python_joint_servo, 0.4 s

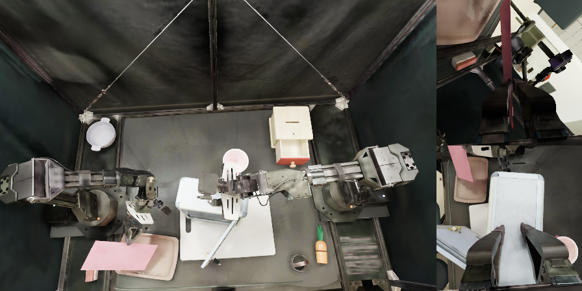R joints 4 3 -8 -6 58 11, -23 33 304, 5 60 -80, 100 -8 -1, 24. L joints 12 -8 49 -48 94 4, -128 309 166, -84 33 -44, -55 -56 62, 0. Camera -166 22 1066, 37 -3 -93, -6 -100 0
right.servo_j([0.071, 0.055, -0.133, -0.110, 1.012, 0.200])
right.gripper.move(0.024)
left.servo_j([0.202, -0.145, 0.861, -0.841, 1.641, 0.062])
left.gripper.move(0.000)

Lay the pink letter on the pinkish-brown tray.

right.servo_j([0.074, 0.069, -0.116, -0.116, 1.029, 0.201])
right.gripper.move(0.023)
left.servo_j([0.260, -0.078, 1.034, -1.007, 1.404, 0.678])
